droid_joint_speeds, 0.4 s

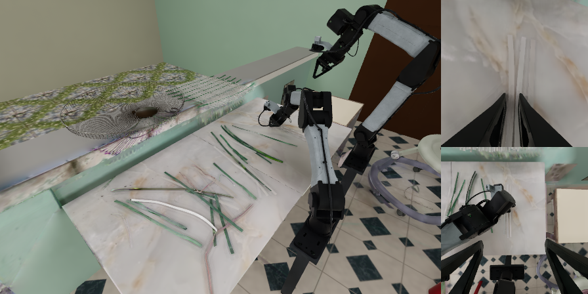R joints -12 78 98 -85 -5 -12, 273 -273 313, 43 0 -90, 1 -100 1, 98. L joints -51 152 131 -39 -20 -52, 430 -219 17, 55 -15 -82, 3 -98 20, 22. Camera -22 710 617, 53 -60 -61, -75 -66 0

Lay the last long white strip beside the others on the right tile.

[0.00, 0.00, 0.00, 0.00, 0.00, 0.00, 0.00, -0.02, -0.63, -0.64, -0.12, -0.05, 0.03, 0.69]
